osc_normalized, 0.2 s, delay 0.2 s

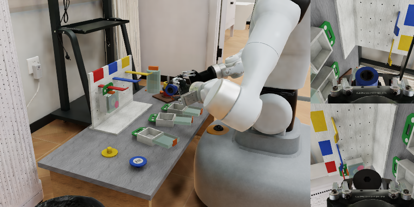R 410 -55 415, 78 56 -28, -34 0 -94, 60. L 409 -14 417, 76 -58 -28, 34 0 94, 63. Camera -23 1165 877, 36 -85 -38, -92 -39 0

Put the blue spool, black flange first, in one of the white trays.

[0.003, -0.002, 0.004, 0.001, -0.004, -0.002, 0.03, 0.005, 0.002, 0.000, 0.000, 0.000, 0.000, 0.30]
